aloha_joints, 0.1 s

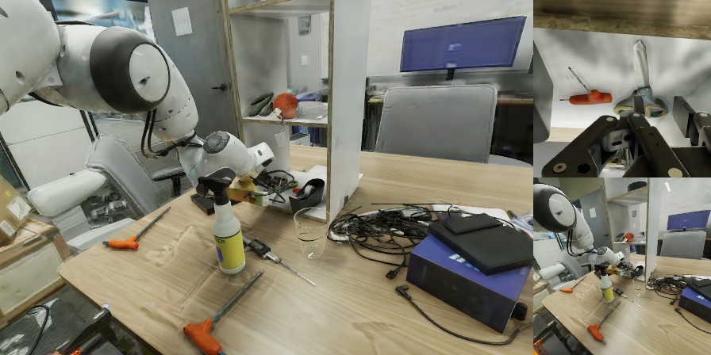R joints 12 62 7 -87 41 199 -37, 803 146 65, 70 5 -71, -8 100 -1, 31. Camera 125 -341 486, 73 54 -42, 56 -82 -8
[0.217, 1.077, 0.120, -1.519, 0.720, 3.474, -0.651, 0.36]

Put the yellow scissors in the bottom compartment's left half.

[0.387, 0.929, -0.064, -1.691, 0.890, 3.366, -0.610, 0.36]
